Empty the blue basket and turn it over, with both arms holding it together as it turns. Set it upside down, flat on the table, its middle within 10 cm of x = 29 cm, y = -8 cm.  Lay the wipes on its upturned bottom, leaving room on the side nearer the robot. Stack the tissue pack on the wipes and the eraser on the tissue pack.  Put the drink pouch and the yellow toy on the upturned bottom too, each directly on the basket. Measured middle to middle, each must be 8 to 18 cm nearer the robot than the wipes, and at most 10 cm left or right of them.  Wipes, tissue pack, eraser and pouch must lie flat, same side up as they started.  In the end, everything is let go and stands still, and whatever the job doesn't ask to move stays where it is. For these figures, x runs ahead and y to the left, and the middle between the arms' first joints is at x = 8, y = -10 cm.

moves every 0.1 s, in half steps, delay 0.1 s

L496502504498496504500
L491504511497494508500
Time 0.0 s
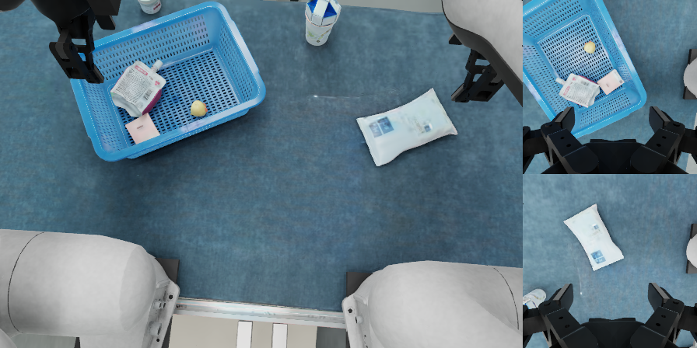C573 R571630326500600501491501400085e561547207 L443632333501600497494497400085e437546217

L485532517495484514500
L480562523494474523500
L480574525492472523500
L480590525492466525500
L478598524494458525500
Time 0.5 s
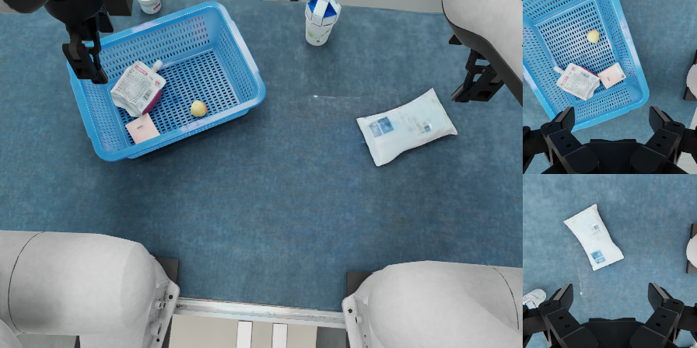C573 R571630326500600501491501400085e561547207 L441639336493600495508495400085e439544223

L481576517497468518500
L481574517499464516500
L481572517501460516500
L479576518503452518500
L479582518503450518500
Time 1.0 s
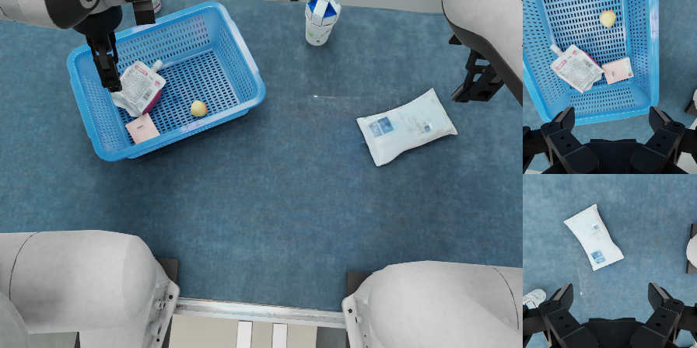C573 R571630326500600501491501400085e561547207 L438652339485598491532497405085e442540236

L481582517505448516500
L483578517505446516500
L483574515507446514500
L485572515509446513500
L487568515509446511500
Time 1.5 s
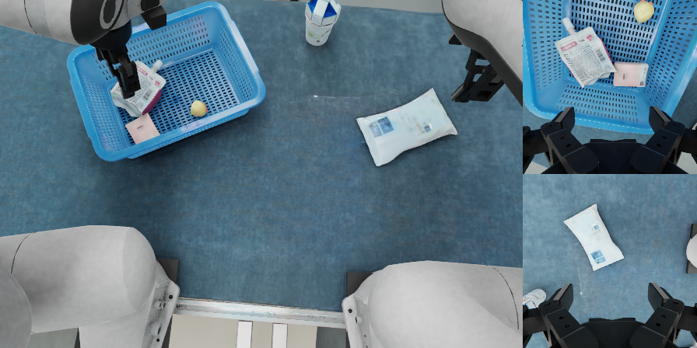C573 R571630326500600501491501400085e561547207 L435664342480597489562504421085e444539248

L487566513509446511500
L489564513511446509500
L489562515511446509500
L491560513509460507500
L493556511504474506500
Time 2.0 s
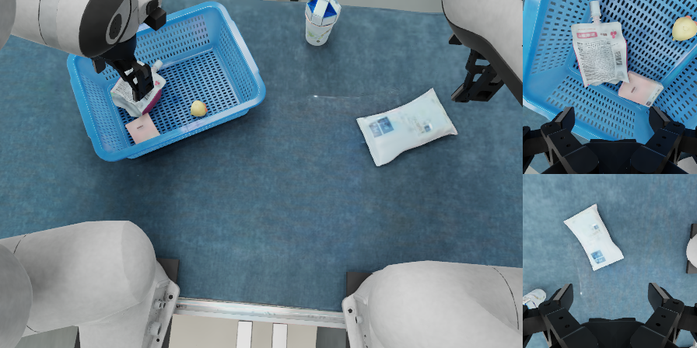C573 R571630326500600501491501400085e561547207 L433674344478597489583513446085e443539259

L495550508502484502500
L495542508502490502500
L497536508502492502500
L497532508502494502500
L497530508
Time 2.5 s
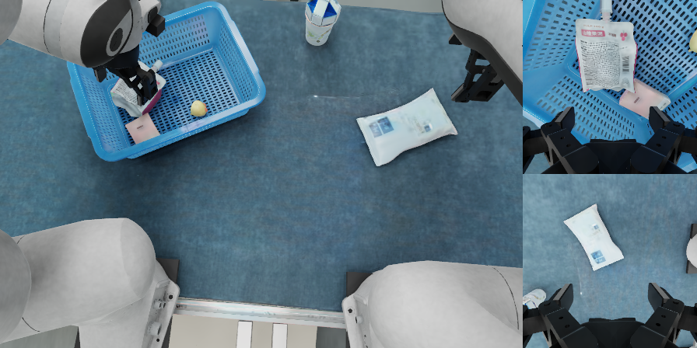C573 R571630326500600501491501400085e561547207 L432680345478597489586514452085e441540265

L497528508500494500500
L497528508
L499522508
L498518506
L498514506
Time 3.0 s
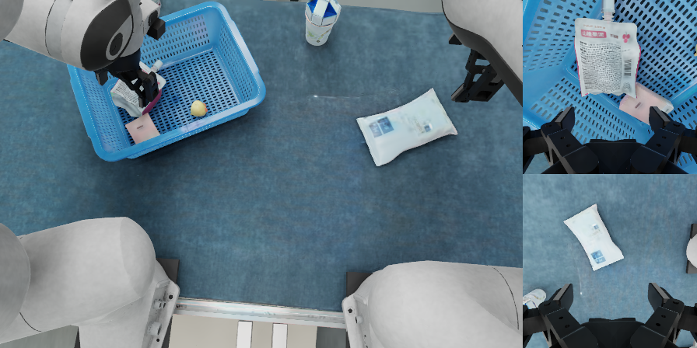C573 R571630326500600501491501400085e561547207 L432683345478597488587514453085e440540269

L498510506
L498508506
L498508504
L498508504
L500508502
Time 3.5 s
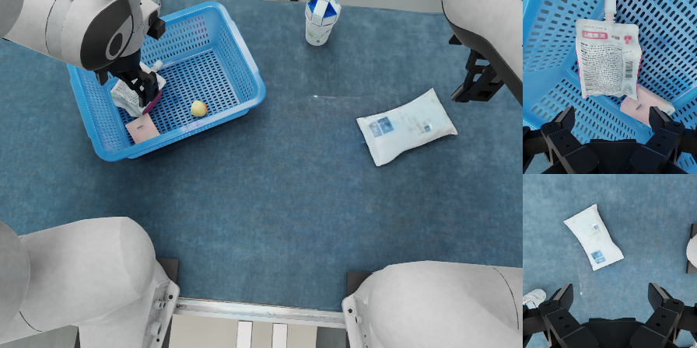C573 R571630326500600501491501400085e561547207 L432684346478597488588515454085e440540270

L502504502
hold
hold
hold
hold
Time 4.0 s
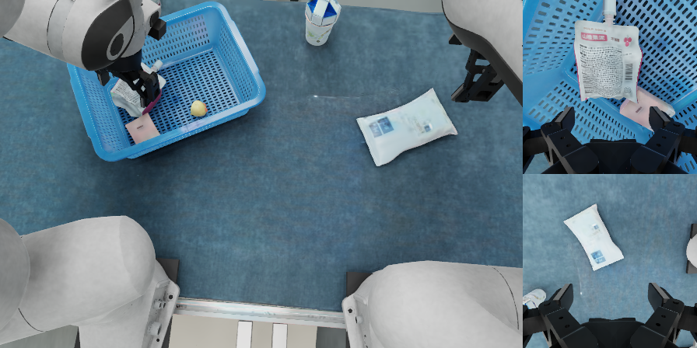C573 R571630326500600501491501400085e561547207 L432685346478597488588514454085e439541272

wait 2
L496512500
L492526503
L492542503
L492550503
L494550502
L494542504
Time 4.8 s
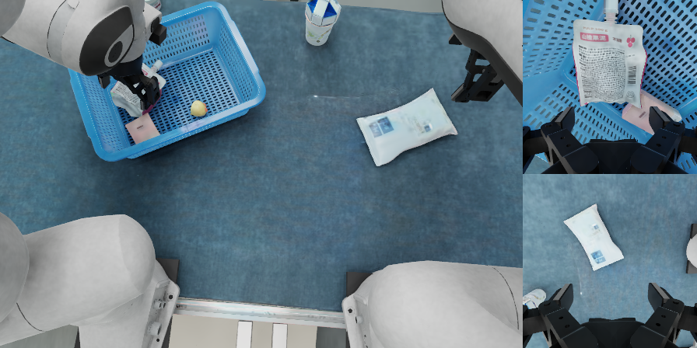C573 R571630326500600501491501400085e561547207 L431690346477597489587515454085e438542275

L494534506
L492528507
L492524507
L492524507
L494526504
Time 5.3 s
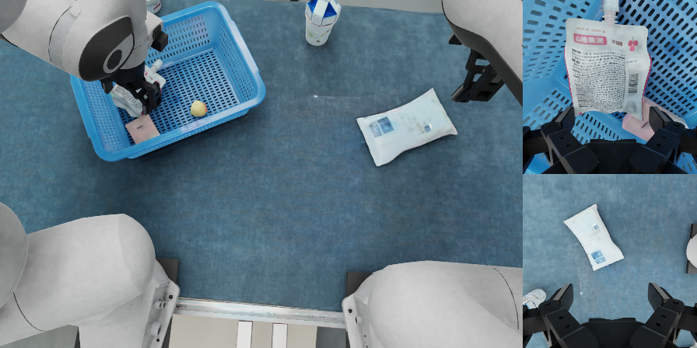C573 R571630326500600501491501400085e561547207 L430694347477597488588515454085e436544281

L496522504
L498518502
L498512502
L498508502
L498506500
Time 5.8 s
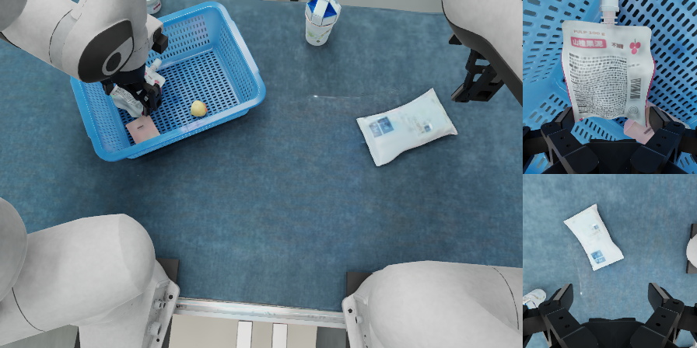C573 R571630326500600501491501400085e561547207 L430697347478597488588515454085e435545283

L498506500
L498506500
L498504500
hold
hold
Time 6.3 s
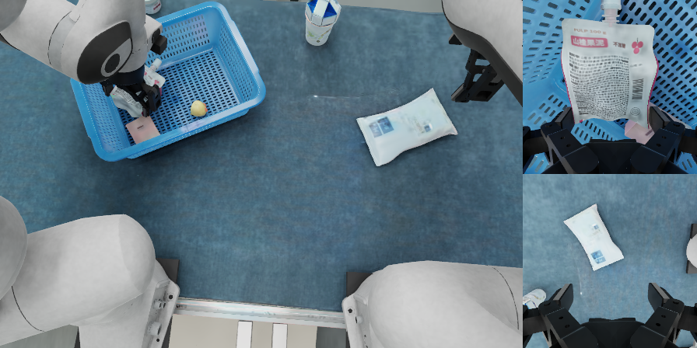C573 R571630326500600501491501400085e561547207 L430698347478597488588514454085e434545284

hold
hold
hold
hold
hold
R480492503500502500465 L500498498500500502460
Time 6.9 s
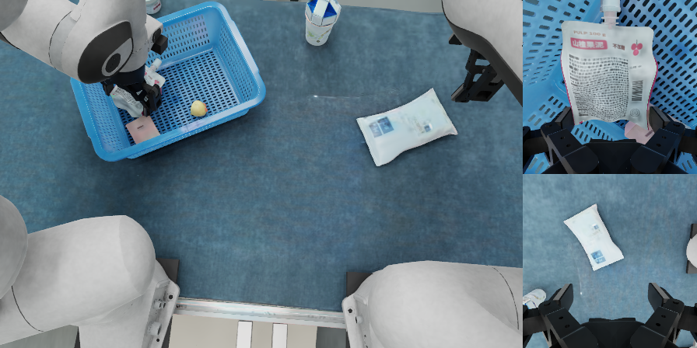C573 R571630326500600501491501400085e561547207 L430697347478597488588514454085e434545284

R462484507500504500465 L500498498500500502460
R435498513500508500468 L500498498500500502460
R415516514498512500477 L498498498500500502460
R405534515498514500486 L498498498500500500460
R425536515498512500500 L498498496500500500460
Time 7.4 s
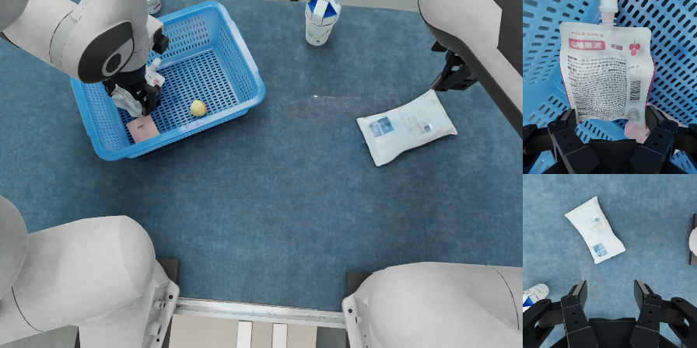C573 R561629328501600502487502401049e560547208 L430697347477597489587515454076e435545284

R427546515496512502500 L498498496
R427550515496514502500 L498498496
R417556518496514502500 L498496496
R429548513498512500500 L498496496
R427550513498512500500 L498474496
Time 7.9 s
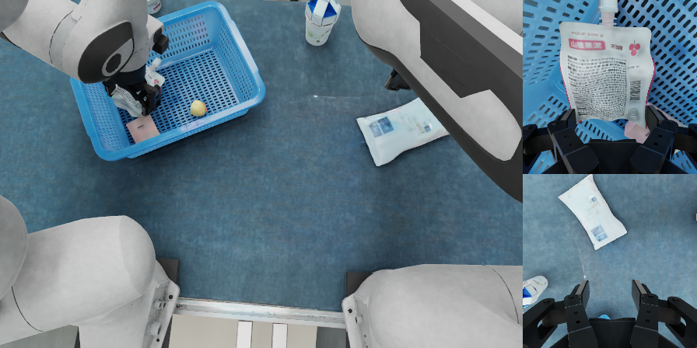C573 R548636331501600502481502402049e560544213 L430697347477597489587515454076e435545283

R423550513498514502500 L498454496
R415554516498516502500 L500432496
R429548513496512502500 L502434496
R427550513496512502500 L504422498500494498490
R423550515496514502500 L508412495502488496490
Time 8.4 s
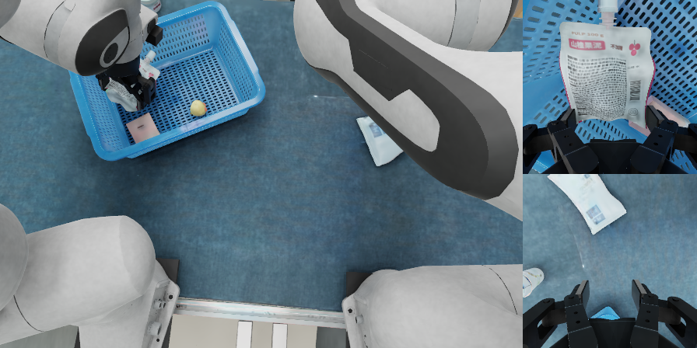C573 R535643333501600502475502403049e558542220 L429690348478597489589515456076e437542277

R413552520496516502500 L508402497502482494490
R423542517496512502500 L508416497502486496490
R419544518496512502500 L505416510502484496490
R417546520496514502500 L502418522502480494490
R409552520496516502500 L496416532501476490490
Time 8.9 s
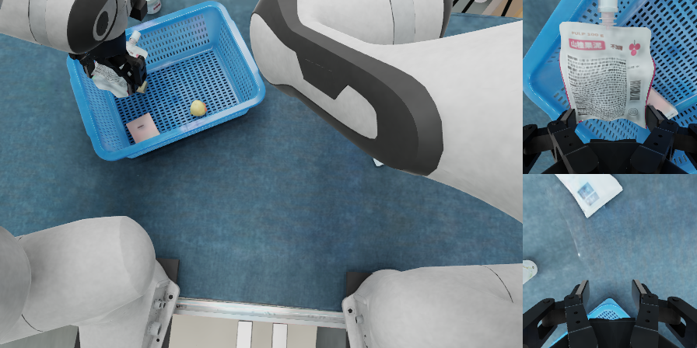C573 R523650335501600503468503405049e556540229 L428675349481597488594515469076e440540266

R423544517494512502500 L496432530501480490490
R421548518494512502500 L487442545499478490490
R417548522496512502500 L480452556499476490490
R411552524496514500500 L473456570499472490490
R425546519496512500500 L480470564497476490490
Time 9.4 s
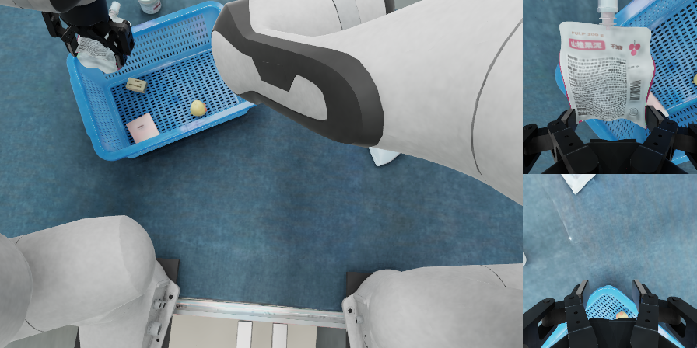C573 R509657337500600502461502408049e554539241 L424664356486598488598512484076e440539264

R427546519496512500500 L479486572497474488490
R429546521496512500500 L478498582495470488490
R425548523498512500500 L472504592495466488490
R439540518496508500500 L481506577495474488490
R437542516496510500500 L482520579495474488490
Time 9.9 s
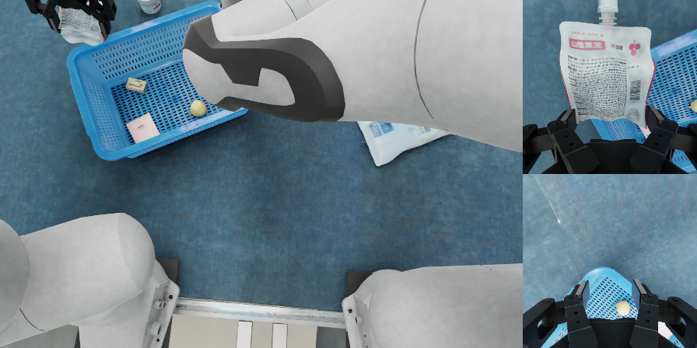C573 R497664340500600502455502411049e552540253 L417661368492599486600508501076e436541273

R431544519496510500500 L482532579495470488490
R423548519498512500500 L478540588495466488490
R435540515496508502500 L485532571495474488490
R433544513496510502500 L489548565495474488490
R431546517496510500500 L492562559495472488490
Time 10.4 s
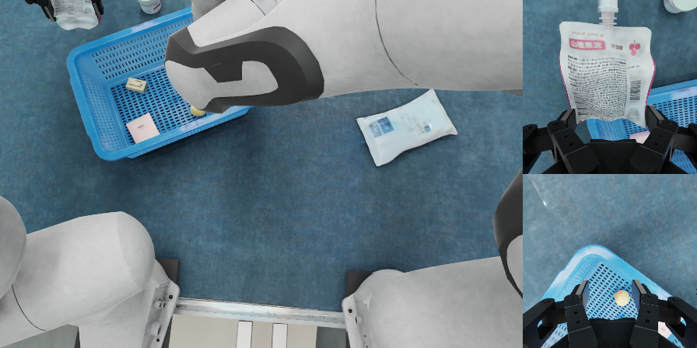C573 R487669342500600501451501413049e550543265 L411667379498599484598505518076e430547286

R423548519498512500500 L492576559495468486490
R437540514498508500500 L498560550497476488490
R437546514496508502500 L499570546497474490490
R441552518498510500500 L503576542499470490490
R439554520498510500500 L505582540499468490490
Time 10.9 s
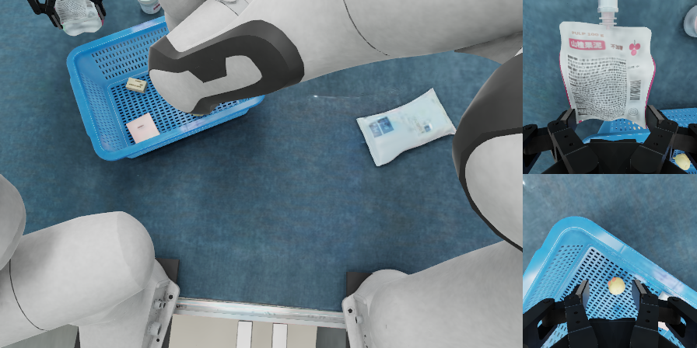C573 R477675344500600501446501416049e548547275 L409679384504598481594503534076e426553297

R447550516498508500500 L506570534499474490490
R457550513498506500500 L506564530499480492490
R467548512498506500500 L508556528501486492490
R475544512 L510548527502488494490
R479542512 L512542525502490494490
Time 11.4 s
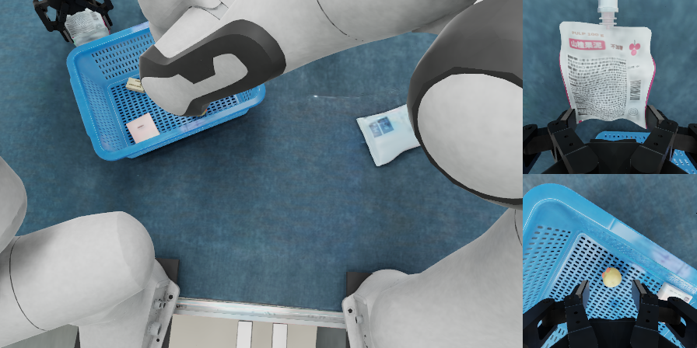C573 R470682345500600500444500417049e545551283 L408691385509598480589501545076e423559304

R481536511 L512536523502492494490
R483532509 L512530523504494494490
R484528507 L512528523504494496490
R484528507 L512524521504494496490
R484526507500504500500 L512524521504494496490
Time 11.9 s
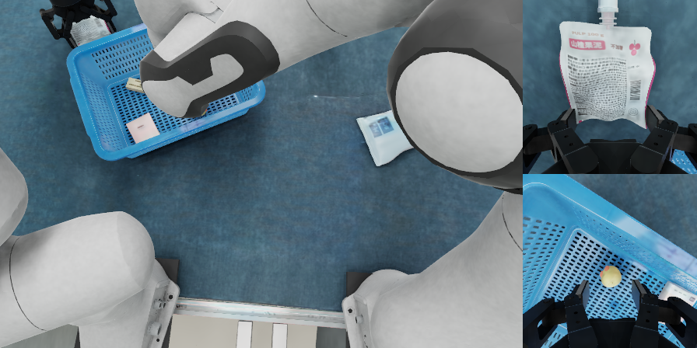C573 R469685346500600500443500418049e543554286 L408696386510597480588501548076e422562306

R484526507 L512524521504494496490
R488524507 L512518521504494496490
R490520507 L512514521502496496490
R492516505 L512508521502498496490
R492514505 L512506521
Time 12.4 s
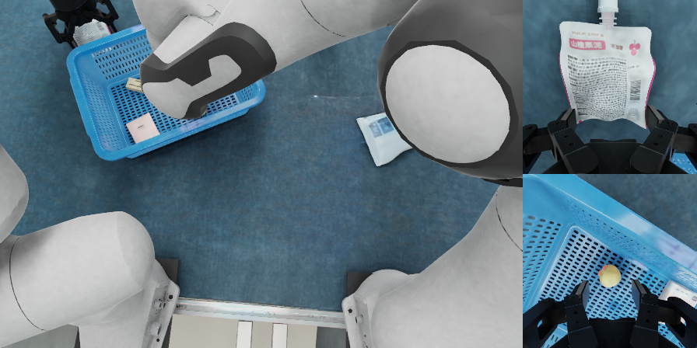C573 R468687346499600499442499418049e542555288 L408699386511597480587501549076e421563308

R492512505 L511504519
R492512505 L511504517
R494510502 L511504515
R496506502 L509504509
L504502506
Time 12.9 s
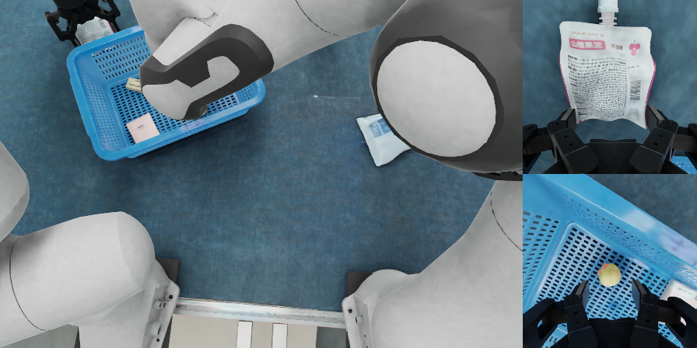C573 R467689346500600500442500419049e542556289 L409699388512597481587499550076e421564309

hold
hold
R502496500
R502498498 L500498496
R504498498 L500498496
R504498498 L500498496
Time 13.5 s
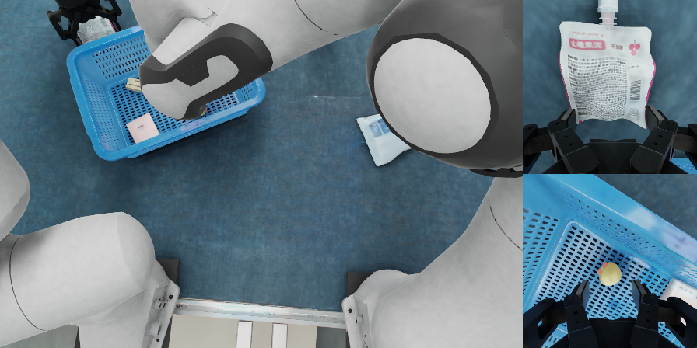C573 R466689347500600500442500419049e541556289 L410700389512597481587499550076e421565309

R504498498 L500498496
R504498498 L500498496
R504498498 L500498496
R504498498
R504498498
R504498498
R504498498
R504498498
R504498498
R502498498
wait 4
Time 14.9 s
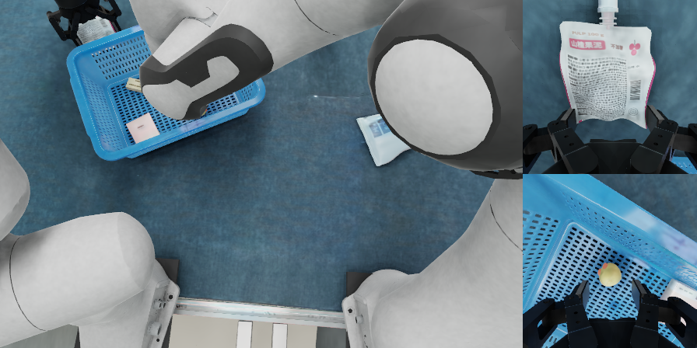C573 R467689347500600500442500419049e541556289 L409700388512597481587499549076e421565309

hold
hold
R502516500 L500498500502500500514
R502530502 L500500500502500500509
R502544502 L502500500502500500509
R496554502 L502500500500498500505
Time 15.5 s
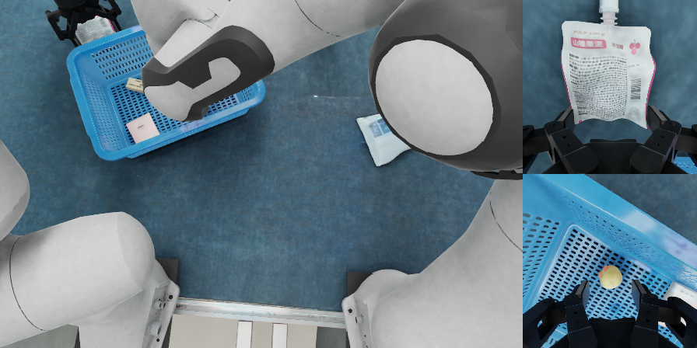C573 R468690346500600500442500419049e541556290 L409699389512597481587499549085e421564309

R492556503
R488552503 L502504498
R488546503 L502504498
R486538505
R486534507
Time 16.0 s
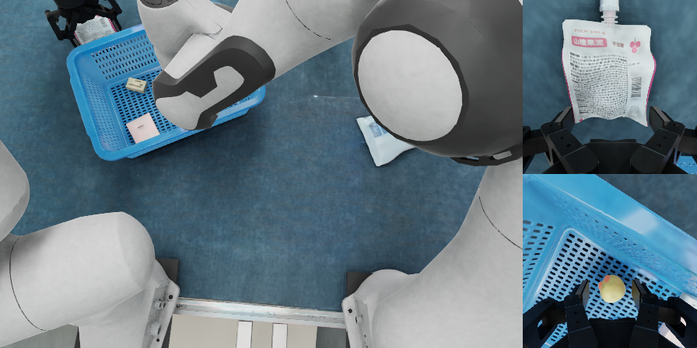C573 R469697346501600500442500418049e540559292 L409699388513597481587498550085e421564309

R486534507
R487534509
R485530509
R485526509
R485520509
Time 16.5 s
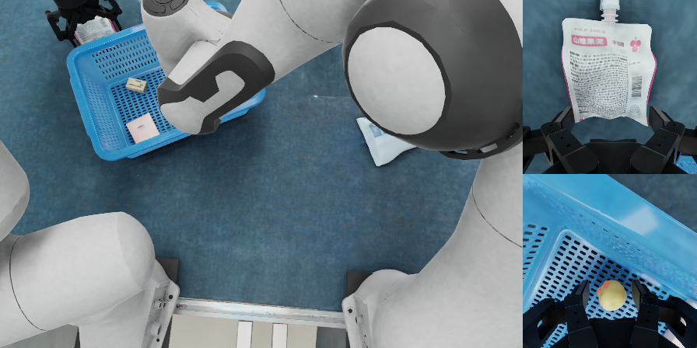C573 R469700345501600500442500418049e539560293 L409699388513597481587499550085e421564309

R485516509
R485514511
R485514511
R487514509
R488512507
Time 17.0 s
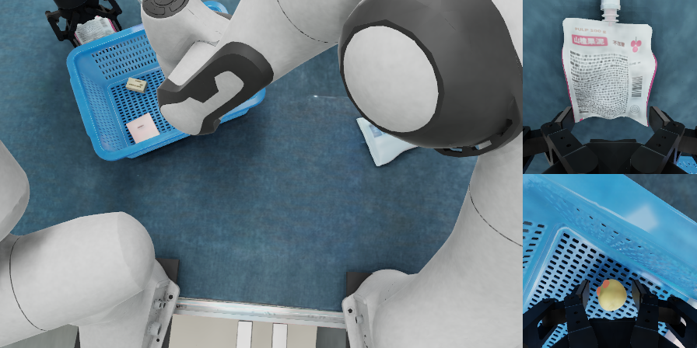C573 R468701346500600500442500419049e538561294 L409699388513597481586499550085e421564309

R492508505
R496502502
hold
R502496500
R504496498
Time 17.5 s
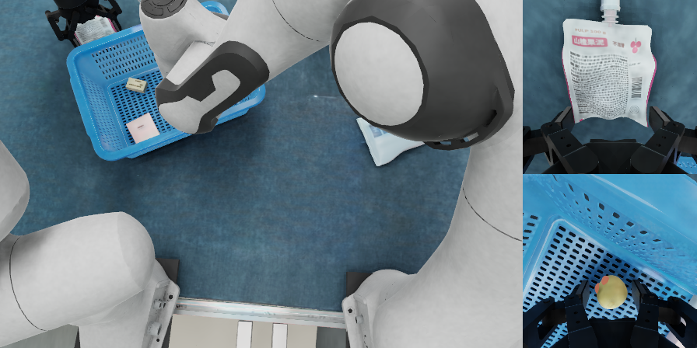C573 R467702347500600500442500419049e538563296 L409699388513597481586499550085e421564309

R504496498
R504496498
R504496498
R504496498
R504496498
R504496498
R504496498
R504496498
R504496498
R504496498
R504498496
R504500498
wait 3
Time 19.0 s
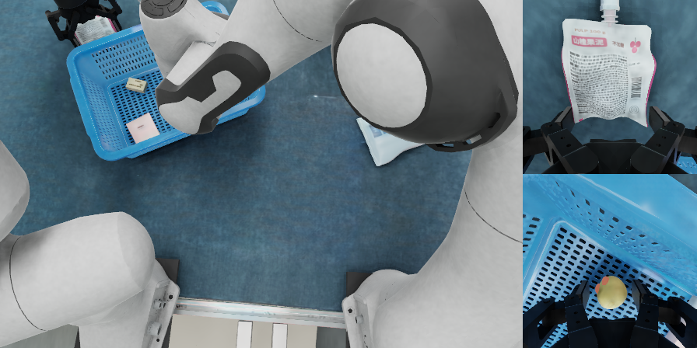C573 R467702347500600500442500419049e538562295 L409699388513597481586499550085e421564309

hold
R500500500500500500460
R500498500500500500460
R498498500500500500460
R498498500500500500463
R500498500500500500472 L500470502
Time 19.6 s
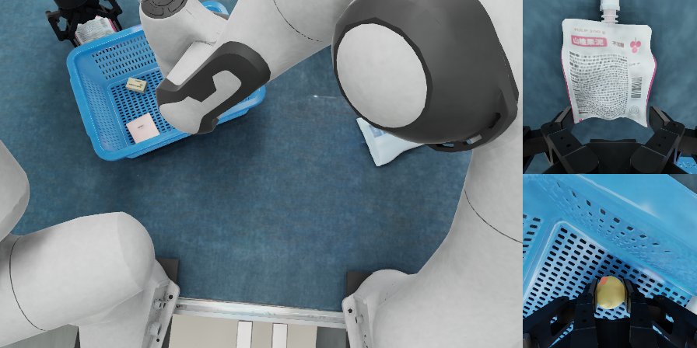C573 R467702347500600500442500419026e538562295 L409699388513597481586499550085e421564308

R500498498500500500474 L498440500
R500498498500500500474 L498436500
R500464498500500500474 L503400490500502504500
R500428498 L507376479503502508500
R504386500500504500490 L524370446503500516500
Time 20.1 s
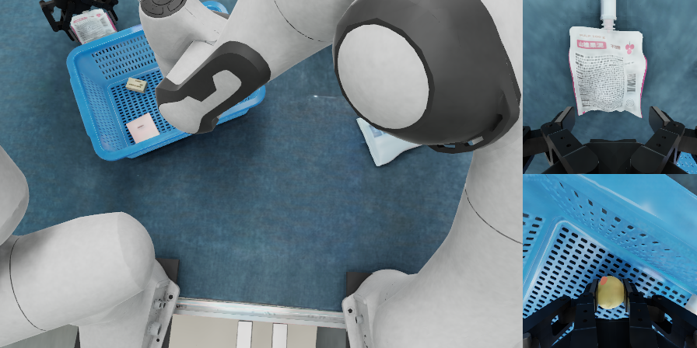C573 R467700347500600501441501419026e539560293 L409690391511598483587498550085e424559304

R512356497498506498490 L540376411506500522500
R532362500498506498490 L550406386504500522500
R550380502498506498490 L554436378503500520500
R562404504496506500490 L548458380505500518500
R550442500 L528476408505500512500
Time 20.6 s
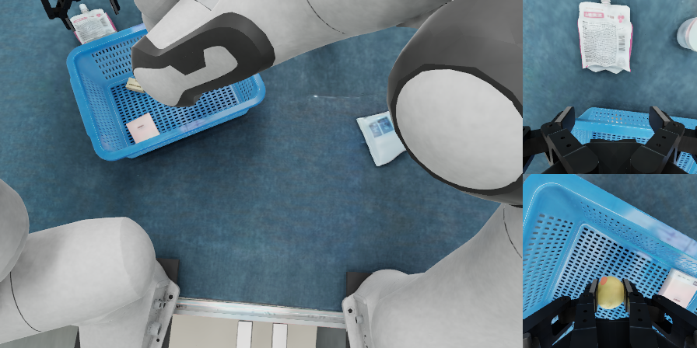C573 R471676350500600502437502423026e544551282 L419674379500599486586507550085e431548289

R558460504494504500490 L526484412505500512500
R567468505494504500490 L528486412505500512500
R577468511494504500490 L535488405505498512500
R561474508 L529488422505500510500
R567478511496504502490 L527488428505500508500
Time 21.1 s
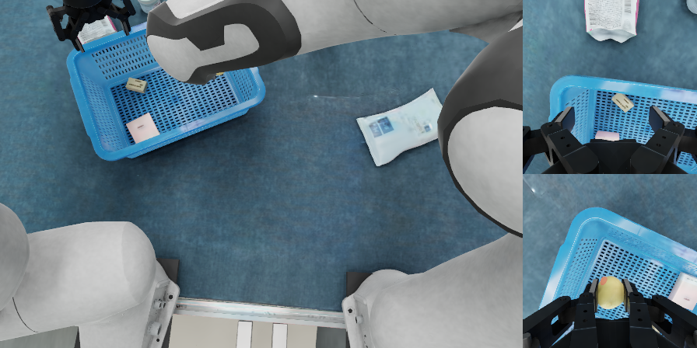C573 R483669353501600502433502426026e549546275 L425673366494599488586511550085e436543277

R573484513496504502490 L523488432505500508500
R585488516496506502490 L525490432505500508500
R567492513 L520492444502500506500
R569496515496504502490 L520492442502500506500
R571498515498504502490 L522494440504500506500
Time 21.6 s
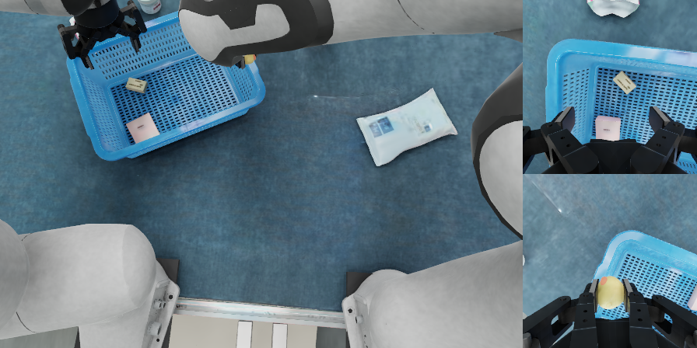C573 R496667357501600501430502429026e552544271 L430673358492599489585513551085e438540269

R580502520498504502490 L524496436505500508500
R561502516 L518494445504500506500
R563510518498504504490 L520494442504500506500
R564520520498504504490 L520496440504500506500
R572528525498504504490 L524498436502500506500
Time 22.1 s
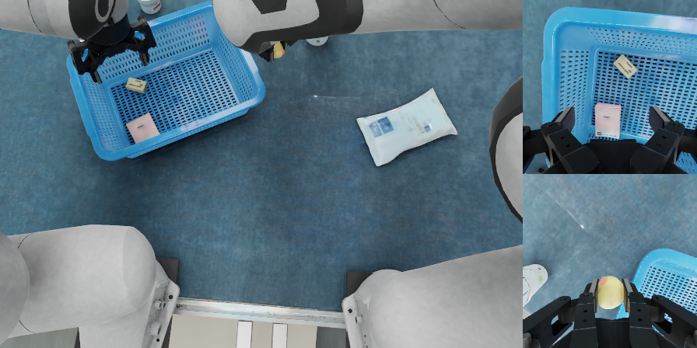C573 R510668361502600500426502432026e555544271 L435673350490599490585514551085e440539262

R556524520 L518498447
R550540521500504506490 L518504447
R544556523500504506490 L518510447504498504500
R546572525500504506490 L520516440
R536564522 L514512449
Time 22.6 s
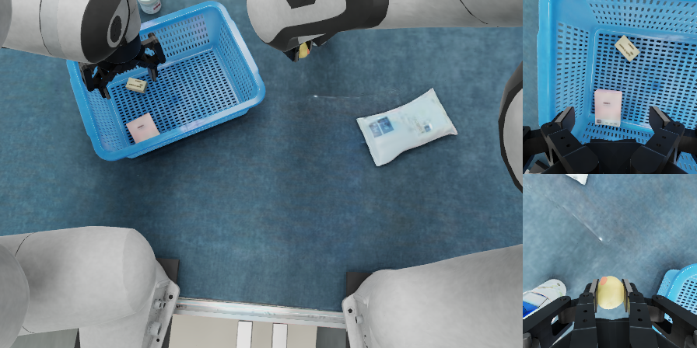C573 R522674363502600500423501436026e557544273 L439675342488599491584515552085e442539257

R528576522498502504490 L511518453
R521584521500504502490 L507524459
R518592521 L507530459
R511580517500504502490 L506526466
R503576514 L502528472
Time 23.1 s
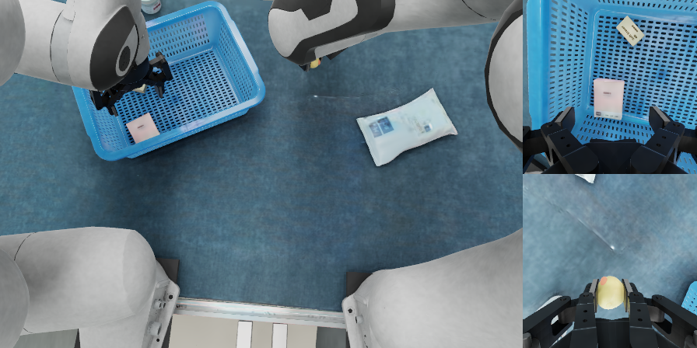C573 R528686365501600500421501438026e558548281 L441680336488599492584515552085e442539256

R497568514 L501528480
R493560515500502502490 L497530484
R491554515 L497530486
R491548517 L495526486
R491540519502502502490 L493522488
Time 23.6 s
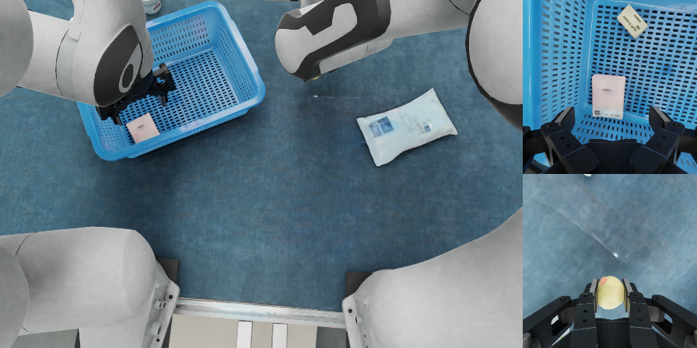C573 R529695364501600499421500439026e558551287 L442684335488599492584514552085e442539258

R491536519 L493520488
R491534519 L491518491
R491534519 L491518491
R491536519 L491518491
R491530519 L491514491
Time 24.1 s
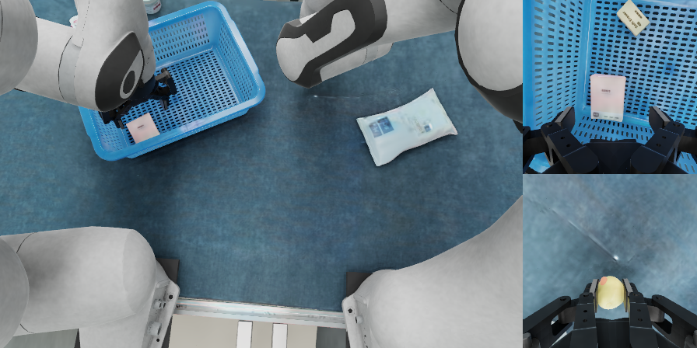C573 R529699364500600500420500440026e558553290 L442687334488599492584514552085e442539261

R491524519 L491510491
R491520519 L493506490
R491516519 L493504490
R491514519 L493504492
R491514517 L496502494
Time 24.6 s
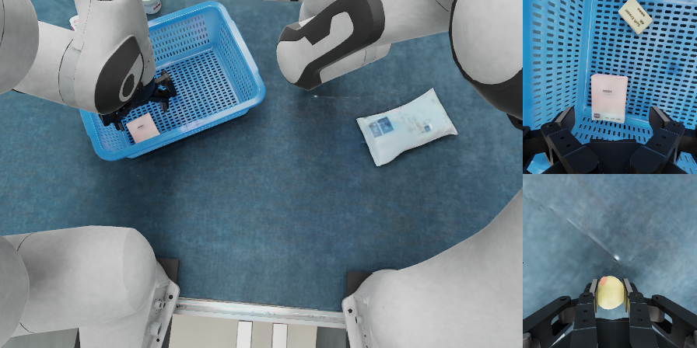C573 R528701365500600500420500440026e558555292 L441688333487599492584515552085e442539262

R495512510 L498500496
R496508506
hold
hold
R502494498
